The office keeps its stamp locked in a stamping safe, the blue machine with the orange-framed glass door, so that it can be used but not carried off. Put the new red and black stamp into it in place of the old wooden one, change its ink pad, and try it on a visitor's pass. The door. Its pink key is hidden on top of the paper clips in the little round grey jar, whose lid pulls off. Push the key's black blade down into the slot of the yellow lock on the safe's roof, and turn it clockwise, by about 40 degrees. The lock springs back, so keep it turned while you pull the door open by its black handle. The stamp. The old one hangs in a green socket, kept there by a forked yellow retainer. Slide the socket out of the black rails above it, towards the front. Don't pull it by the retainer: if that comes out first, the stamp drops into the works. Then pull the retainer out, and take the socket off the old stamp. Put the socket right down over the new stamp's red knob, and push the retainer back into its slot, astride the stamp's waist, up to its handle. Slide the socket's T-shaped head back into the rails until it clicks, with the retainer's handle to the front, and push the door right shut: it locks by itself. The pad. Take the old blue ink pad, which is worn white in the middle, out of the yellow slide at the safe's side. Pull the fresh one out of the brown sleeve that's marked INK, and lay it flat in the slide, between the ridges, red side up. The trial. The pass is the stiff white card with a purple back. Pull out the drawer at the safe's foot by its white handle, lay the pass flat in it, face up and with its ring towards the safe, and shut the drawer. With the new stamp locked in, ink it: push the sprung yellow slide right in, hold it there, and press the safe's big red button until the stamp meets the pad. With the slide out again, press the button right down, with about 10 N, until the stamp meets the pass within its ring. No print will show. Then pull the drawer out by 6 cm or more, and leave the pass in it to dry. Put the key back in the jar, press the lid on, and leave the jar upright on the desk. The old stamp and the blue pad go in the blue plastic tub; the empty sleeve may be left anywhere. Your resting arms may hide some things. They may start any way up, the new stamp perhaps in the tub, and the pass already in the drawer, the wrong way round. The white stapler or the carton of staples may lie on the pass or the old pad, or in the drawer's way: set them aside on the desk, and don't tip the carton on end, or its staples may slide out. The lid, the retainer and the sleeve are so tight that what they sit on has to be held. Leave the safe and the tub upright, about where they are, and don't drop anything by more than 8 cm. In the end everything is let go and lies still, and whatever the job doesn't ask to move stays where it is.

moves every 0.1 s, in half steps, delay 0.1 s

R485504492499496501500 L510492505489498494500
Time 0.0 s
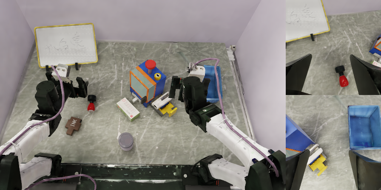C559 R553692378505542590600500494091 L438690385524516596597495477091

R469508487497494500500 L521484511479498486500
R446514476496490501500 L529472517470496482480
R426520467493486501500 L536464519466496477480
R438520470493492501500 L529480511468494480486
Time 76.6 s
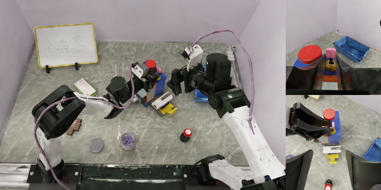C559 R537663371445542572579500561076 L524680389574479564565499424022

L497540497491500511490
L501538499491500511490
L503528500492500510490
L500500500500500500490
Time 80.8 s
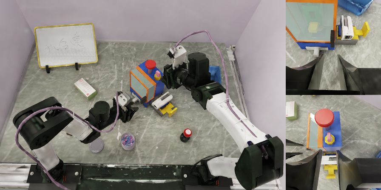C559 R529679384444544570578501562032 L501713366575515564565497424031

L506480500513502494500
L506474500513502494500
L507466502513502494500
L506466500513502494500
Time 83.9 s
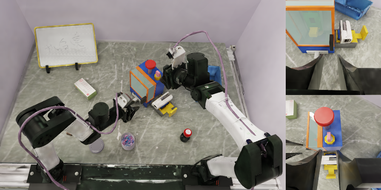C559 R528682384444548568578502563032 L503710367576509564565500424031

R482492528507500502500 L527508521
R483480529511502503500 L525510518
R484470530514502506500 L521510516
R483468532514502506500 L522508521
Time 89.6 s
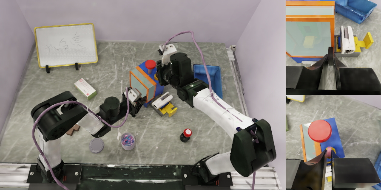C559 R523683391459544580589500545008 L511712374575510565565500424010

R504508502499522499493
R504508502499522499493
R504508502499524499493
R504508502499524499493
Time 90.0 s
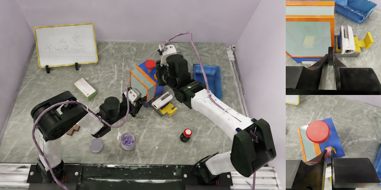C559 R523683391468544584593500536008 L511712374575510565565500424010

R504508502499524499493
R504508502497524497493
R504510502497524497493
R504508502497524497493
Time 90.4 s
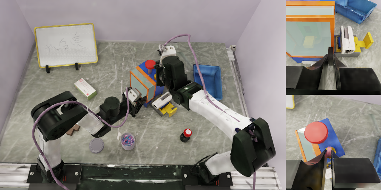C559 R523683391475543587596501527008 L511712374575510565565500424010

R504510502494524497493
R504508502494524497493
R504508502494526497493
R504508502494526497493
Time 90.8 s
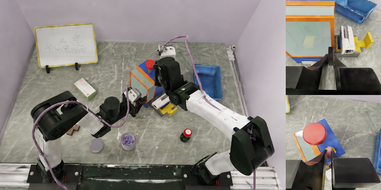C559 R523683391483542589598501518008 L511712374575510565565500424010

R504508502496526496493
R506508500496524496493
R506508500496524496493
R506508500496524496493
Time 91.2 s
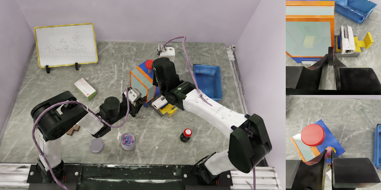C559 R523683391492542590600501509008 L511712374575510565565500424010

R506508500496526496493
R506508500495526494493
R506508500496526496493
R506508500496526496493
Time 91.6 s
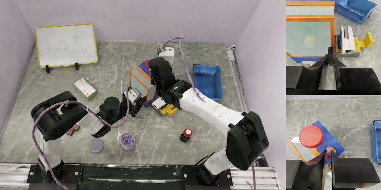C559 R524683391500543590600501499008 L511712374575510565565500424010

R506508500496526496493
R506508500496526496493
R506508500496526496493
R506508500496526496493
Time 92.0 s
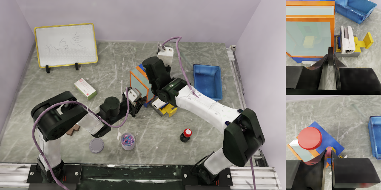C559 R524683391509544590599502489008 L511712374575510565565500424010

R506508500497526494493
R507508499497526494493
R507508499499526496493
R506508500497520494493
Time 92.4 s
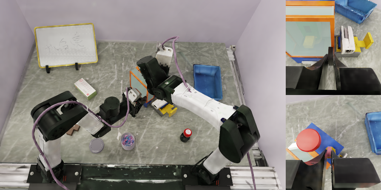C559 R524683391517544588598502480008 L511712374575510565565500424010

R506508500497516494493
R506508500499512496493
R506508500499510496493
R506508500499508496493
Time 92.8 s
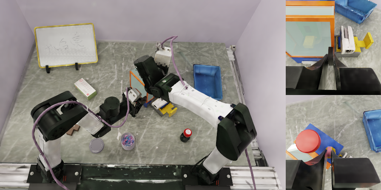C559 R524683391520545587597501477008 L511712374575510565565500424010

R504508499499508496493
R506508500499508496493
R506508500500506497493
R504508499
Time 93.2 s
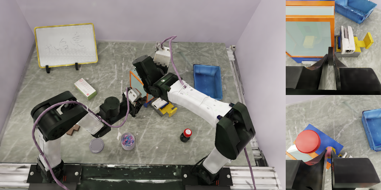C559 R524683391523544587597500475008 L511712374575510565565500424010

R504508499
R504506499
R504506499
R504506499
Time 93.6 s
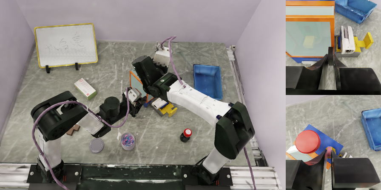C559 R524683391523544587597501474008 L511712374575510565565500424010

R504506499
R504506499
R504506499
R504506499
R504506499
R503506500
R503506500
R501506499
R501506499
R501506499
R501506499
R500506497
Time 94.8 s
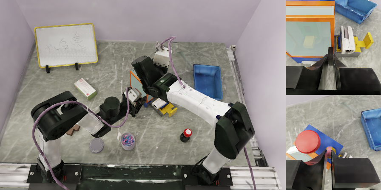C559 R524683391524543587596501474008 L511712374575510565565500424010

R500506497 L493500498500506500491
R501506499 L489500497500510500491
R501506499 L482500498500514500491
R501506499 L478500496499518501491
R501506499 L478500491500522503491
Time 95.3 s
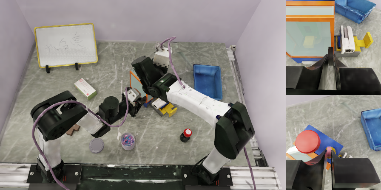C559 R524683391524543587596501473008 L510712373577510562563500422010

R500506497 L476500492498522504491
R501506499 L476500492498522504491
R500506497 L476500492497524506491
R501506499 L476500492497524506491
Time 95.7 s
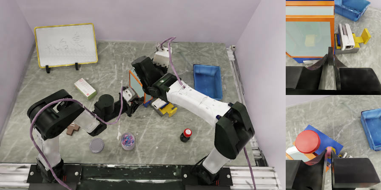C559 R524683391524543587596501473008 L508712373582510556556500417010

R501506499 L476500492497524506491
R501506499 L480500493497518506491
R500506497 L486500494497512506491
R501506499 L492500494497508506491
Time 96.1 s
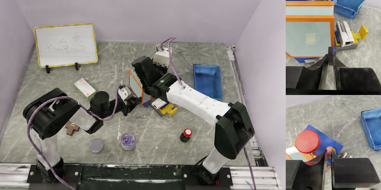C559 R524683391524543587596501473008 L506712373586511550551500414010

R501506499 L493500495497506503491
R501506499 L490500498497506503491
R500506497 L490500498497506503491
R500506497 L493500495497506503491
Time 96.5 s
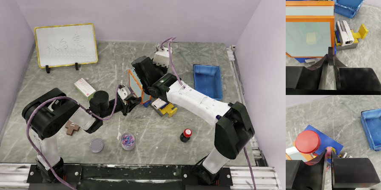C559 R524683391524543587596501473008 L505712373586511549550500413010

R501506499 L496500496
R500506497
R501506499
R501506499
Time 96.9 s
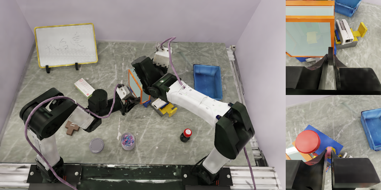C559 R524683391524543587596501473008 L504712373587512547548500412010

R501506499
R501506499 L483498499497508503491
R501506499 L465498500497518506491
R500506497 L446498503497526508519
R501506499 L433498510497530508518
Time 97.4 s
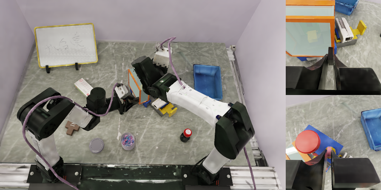C559 R524683391524543587596501473008 L501712373590515541542500409011

R500506497496498498525 L428496519497526508517
R501506499496498498525 L434498523498526510500
R501506499496498498522 L438498530500522508500
R499496501 L435496535501518510500
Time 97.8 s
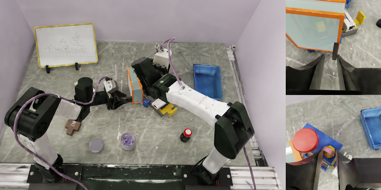C559 R524685391525544586596499473032 L489712376594519530531497405028

R497492503 L434496544502512511500
R497492503 L436494548504508510500
R496488496 L441494557505506509500
R494482487 L443494563507504507500
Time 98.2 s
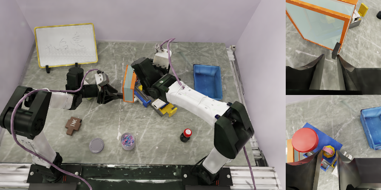C559 R524685391525544586596499473032 L478711382594523525526496404028

R492476480 L450498570505504506500
R488470473 L454506574504502504500
R490464466 L466510575
R485458460 L473510574506502503500
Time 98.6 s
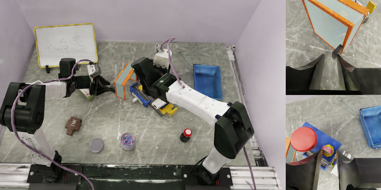C559 R525685389526546585596497472032 L470709392594525525527497404029

R484454453 L482512566
R484444450505500509500 L489512559
R488444446506510519527 L493512555
R493448439505516526527 L498514554
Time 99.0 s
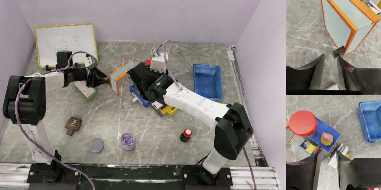C559 R523686382526550583596493474039 L466709401593525526527499404029

R498480439501528531520 L499514550
R505512441496536534500 L501516545
R505538452496542534500 L500518530
R502556463496546534500 L502518517
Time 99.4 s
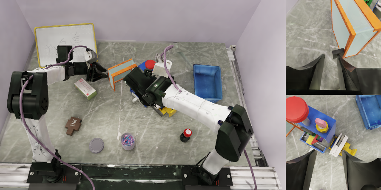C559 R524688374531556577592502461059 L466708408593525526527501404029

R494546476497534527500 L502520509
R490552477498534524500 L503520506
R490550477498532521500 L501520507
R488550478498530518500 L501520507
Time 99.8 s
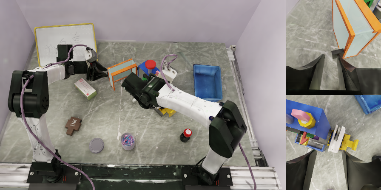C559 R525696372539560570584509446059 L466708408594525525526500403029

R488550478498528515500 L501520507
R488538478499526514500 L501514504
R490530480501524513500 L501506501
R489522483499520511500
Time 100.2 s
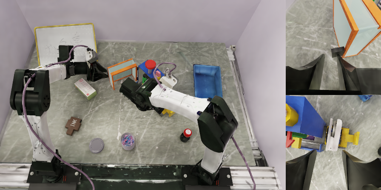C559 R526705370547563562573511433059 L466711409594525525526498403029

R487516485501516510500 L501496501
R485510487501514510500 L501496501
R484506488501512510500 L501496501
R484506488501512510500 L501496501
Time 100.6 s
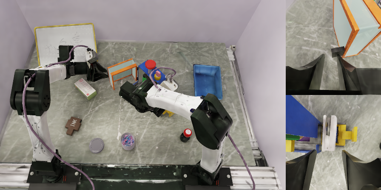C559 R527709368551565557567512427059 L466711409594525525526498403029

R482504489502510509500 L501496501
R483500491501506507500 L501496501
R482494492503504506500
R482490495503500506500
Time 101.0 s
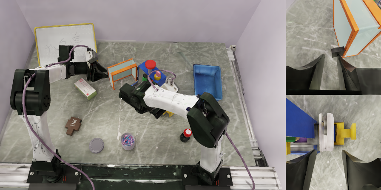C559 R527711368552565554563513424059 L466711409594525525526499403029

R482488495
R482488495
R482488495
R485488495
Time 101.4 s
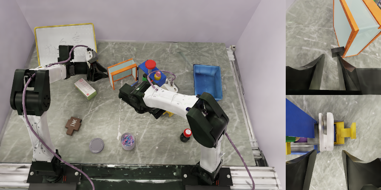C559 R526711367552565555563514424059 L466711409594525525526499403029

R489492497
R497494497
hold
hold
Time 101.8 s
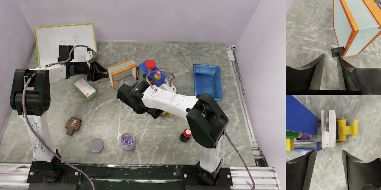C559 R524710367551566555563515424059 L466711409594525525526499403029

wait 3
R505508509 L494496500
R509518516 L489494497
R515528522 L482490495
R520538525 L478488493
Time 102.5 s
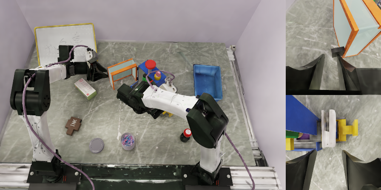C559 R524710367550566556564516424059 L466711409594525524525499403029

R523534522 L478488493
R522532521 L473486492
R516530521 L469482490
R519532518 L466480490
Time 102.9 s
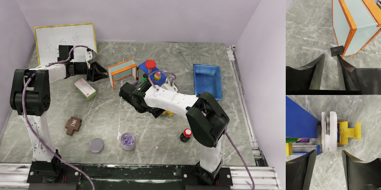C559 R526713370550566556563517424059 L465711408594526524525499403029

R519528515 L469480490
R519528515 L474478489
R521528514 L474478489
R521530514 L472476487
